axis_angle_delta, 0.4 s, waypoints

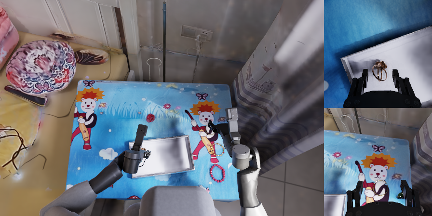R 466 -234 209, 79 9 -60, 14 -99 3, 72. L 372 113 45, 42 -9 -90, -21 -98 0, 47. Camera 25 36 1281, 42 -1 -91, 1 -100 2

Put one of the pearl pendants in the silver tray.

left position: 5.1 6.2 4.2; rotation: 0.07 0.27 0.96 6.5; gripper: 4.0
